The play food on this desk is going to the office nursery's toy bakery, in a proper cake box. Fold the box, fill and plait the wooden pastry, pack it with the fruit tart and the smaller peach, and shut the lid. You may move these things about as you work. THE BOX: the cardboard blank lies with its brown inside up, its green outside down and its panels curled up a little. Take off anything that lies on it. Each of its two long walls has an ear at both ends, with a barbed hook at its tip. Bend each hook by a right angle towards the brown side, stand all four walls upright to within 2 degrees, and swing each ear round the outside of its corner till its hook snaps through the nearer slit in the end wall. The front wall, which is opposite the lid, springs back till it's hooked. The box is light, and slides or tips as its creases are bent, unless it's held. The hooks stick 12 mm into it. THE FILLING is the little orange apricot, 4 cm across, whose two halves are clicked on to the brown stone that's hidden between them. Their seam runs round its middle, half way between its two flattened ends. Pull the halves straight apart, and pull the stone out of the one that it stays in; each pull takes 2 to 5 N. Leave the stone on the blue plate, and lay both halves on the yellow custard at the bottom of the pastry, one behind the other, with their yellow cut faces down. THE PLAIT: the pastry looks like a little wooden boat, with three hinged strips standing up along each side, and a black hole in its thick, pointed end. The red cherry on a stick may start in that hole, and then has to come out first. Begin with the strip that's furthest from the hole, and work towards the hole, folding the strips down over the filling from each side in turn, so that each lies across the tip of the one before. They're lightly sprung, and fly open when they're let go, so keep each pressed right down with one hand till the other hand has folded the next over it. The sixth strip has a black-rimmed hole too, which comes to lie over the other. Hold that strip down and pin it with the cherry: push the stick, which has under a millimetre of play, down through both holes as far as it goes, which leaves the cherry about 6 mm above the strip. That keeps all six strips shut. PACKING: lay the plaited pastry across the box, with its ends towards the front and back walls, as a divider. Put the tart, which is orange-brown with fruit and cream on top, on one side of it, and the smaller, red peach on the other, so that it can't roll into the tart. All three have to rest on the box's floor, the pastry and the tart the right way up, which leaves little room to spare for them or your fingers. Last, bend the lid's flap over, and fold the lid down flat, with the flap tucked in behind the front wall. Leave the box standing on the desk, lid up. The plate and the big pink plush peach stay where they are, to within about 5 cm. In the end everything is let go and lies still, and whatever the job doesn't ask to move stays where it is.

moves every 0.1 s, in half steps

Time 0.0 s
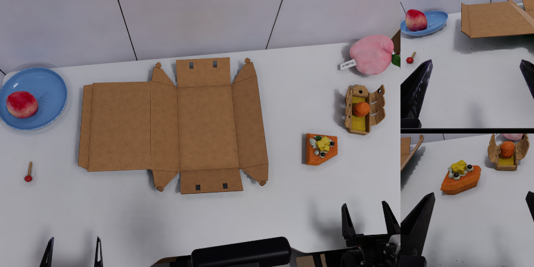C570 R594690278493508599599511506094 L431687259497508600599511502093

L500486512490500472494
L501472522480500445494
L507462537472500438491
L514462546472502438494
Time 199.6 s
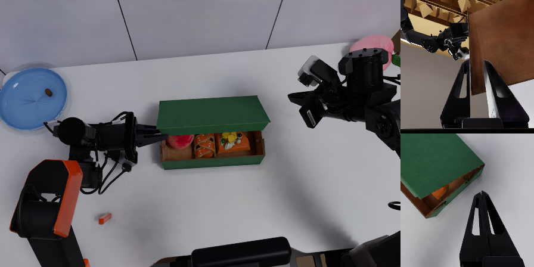C570 R549665332447571546565500576000 L481674314600498509492533594015

R418510482 L464496497488480496500
R385514472500494502500 L452500497482474496500
R379516469500492500500 L452500497484474496500
R401516474498492500500 L453500491477472495500
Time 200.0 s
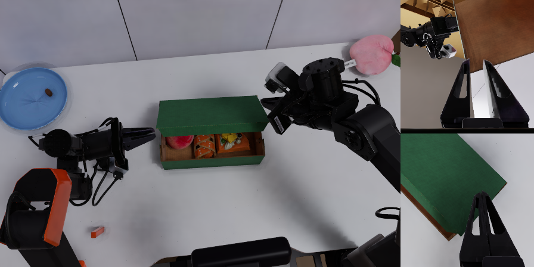C570 R531667329447570547566500575000 L473674314597498525478543587015

R418514478498492500500 L452500485469468494500
R455508488 L452500481467464493500
R477506493 L452498479467464493500
R492502499 L472498484478480495500
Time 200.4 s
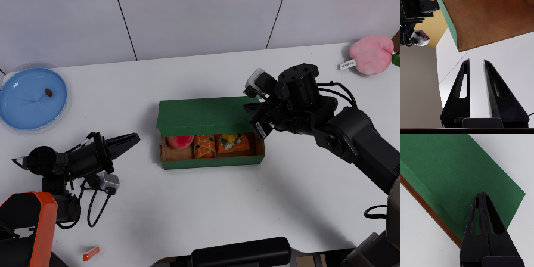C570 R524668327446571545564500577000 L464674312589501546463561570015

R494500499 L489498490492494499500
R496502499 L498504498
R496502497
hold
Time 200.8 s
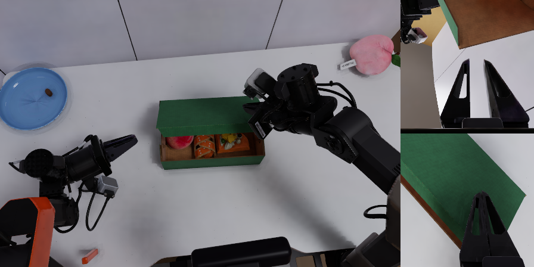C570 R524668327445571545564500577000 L464674311588502547462563568015

hold
hold
hold
hold
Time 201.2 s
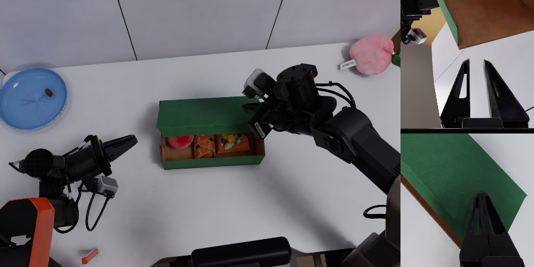C570 R524668327445571545564500577000 L463674311588502547462563568015

R501522478
R502542458
R504556440
R505542450
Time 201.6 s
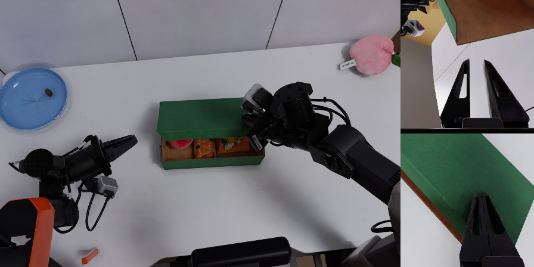C570 R523674322445569547565499576000 L463674311588502547462563568015

R506544454
R507550465
R507556467495498495500
R506558473495498495500
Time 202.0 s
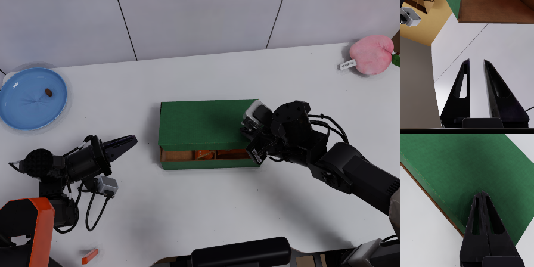C570 R523680317444568548564499576000 L463674311588502547462563568015

R505556477495498495500
R507548481493500495500
R506542485493500495500
R506540487495498495500
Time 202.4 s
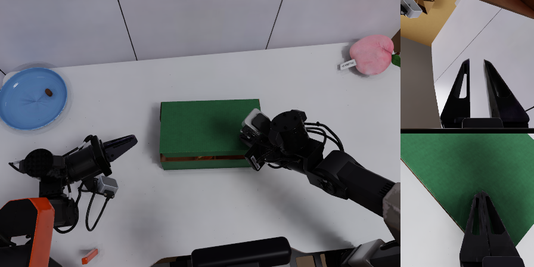C570 R523686316444568548564500576000 L463674311588502547462563568015

R506540489495498493500
R508538489495500493500
R505538491495500493500
R505538491493498495500
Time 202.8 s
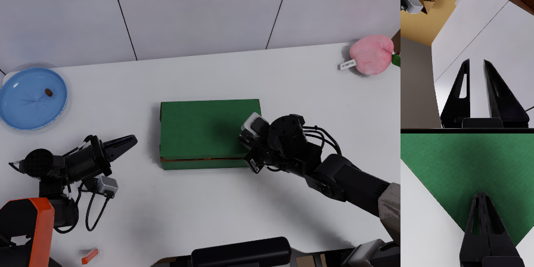C570 R523688315444567548564499577000 L463674311588502547462563568015

R507538491493498495500
R507532493495500495500
R507526493495500493500
R507524493493500493500
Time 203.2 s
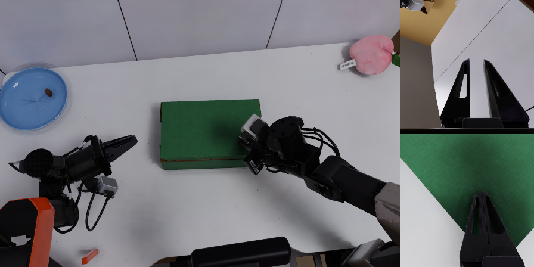C570 R523690315443567547564500577000 L463674311588502547462563568015

R507522493493500493500
R507522493495500493500
R507522493495500495500
R507520495495500495500
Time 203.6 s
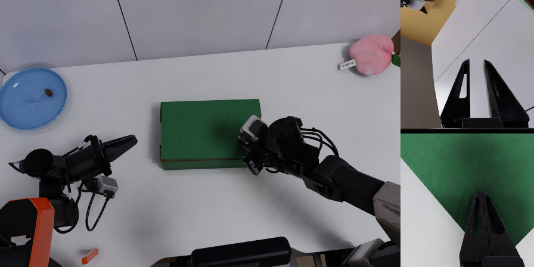C570 R523691314444569547564500577000 L463674311588502547462563568015

R505514495
R505508497
R502502498
R502502498
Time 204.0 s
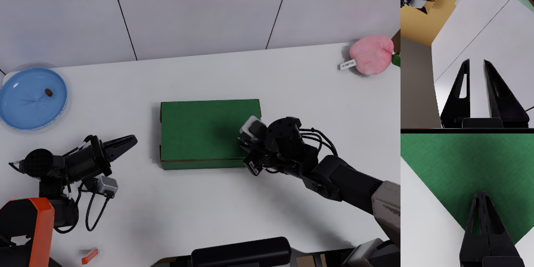C570 R524693314445570546564500577000 L463674311588502547462563568015

hold
hold
hold
hold
R500506500
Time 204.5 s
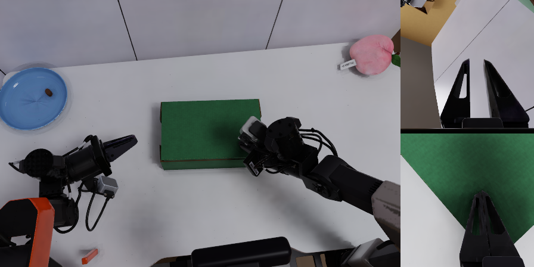C570 R524693314445570546564500577000 L463674311588502547462563568015

R500512500
R500514500
R500516500
R500518502
